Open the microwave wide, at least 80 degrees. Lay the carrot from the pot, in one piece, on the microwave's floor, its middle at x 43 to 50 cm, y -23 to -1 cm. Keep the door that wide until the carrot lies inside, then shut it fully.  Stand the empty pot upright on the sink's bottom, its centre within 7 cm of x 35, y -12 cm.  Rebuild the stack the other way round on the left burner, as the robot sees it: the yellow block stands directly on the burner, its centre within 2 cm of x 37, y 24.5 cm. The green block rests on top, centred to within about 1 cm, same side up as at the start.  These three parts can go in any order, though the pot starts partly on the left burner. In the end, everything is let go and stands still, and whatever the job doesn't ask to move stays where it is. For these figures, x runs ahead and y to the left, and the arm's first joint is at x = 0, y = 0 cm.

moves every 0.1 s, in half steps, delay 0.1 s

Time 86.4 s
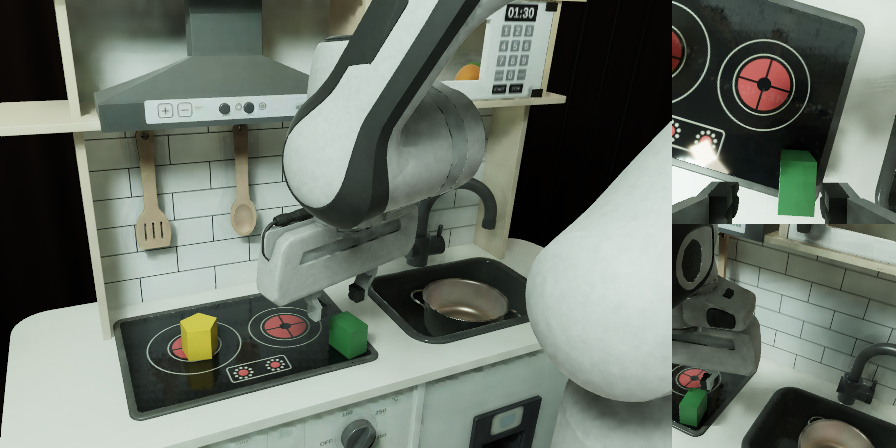C523 R504585390498600505575499566047e563458321

R517496503498510504500
R514494503498508504500
R508494503498504504500
R503494503
R499494501
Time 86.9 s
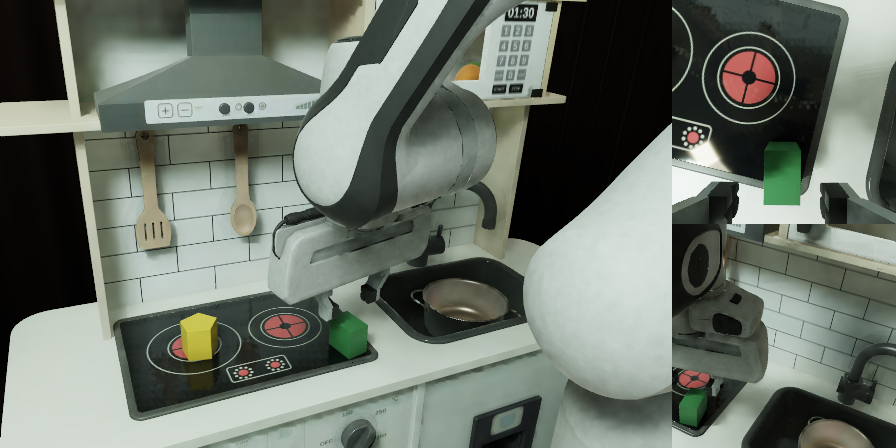C523 R507585390498600504578499562047e564459320

R497494503
R497494503
R496494501
R494496500
R494498497
R494500497
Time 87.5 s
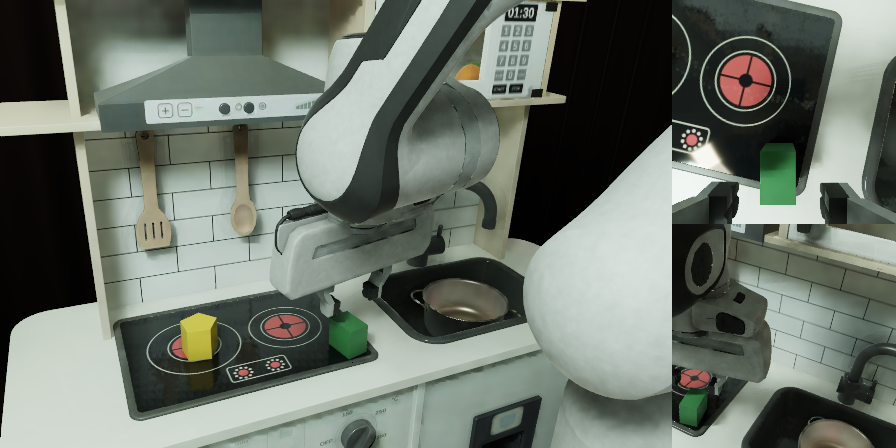C523 R508585391497600505579500561047e565459319

R496500496
hold
hold
hold
hold
